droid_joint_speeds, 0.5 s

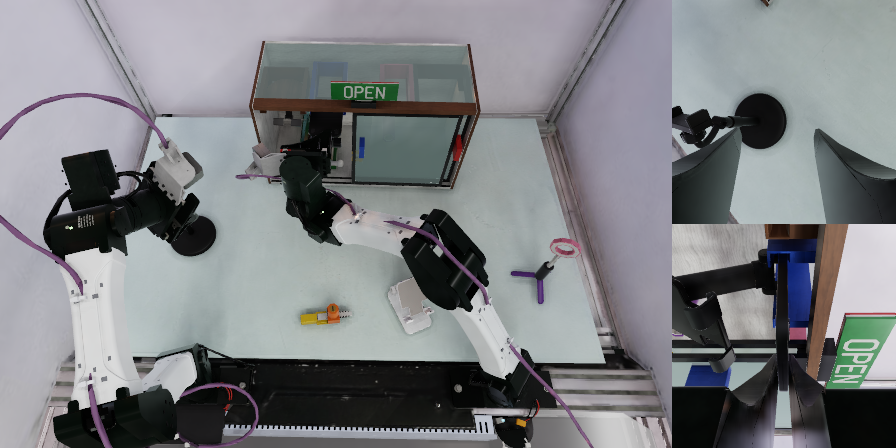R joints 53 129 97 31 55 -88, 468 51 247, 100 -4 -1, 1 -1 100, 6. L joints 16 61 74 -61 36 52, 263 302 286, 69 -41 -59, -66 -70 -28, 51. Camera -169 6 955, 51 2 -86, 2 -100 -2

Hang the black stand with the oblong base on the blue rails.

[-0.04, 0.06, 0.10, -0.04, -0.04, 0.00, 1.00, 0.00, 0.00, 0.00, 0.00, 0.00, 0.00, 0.40]
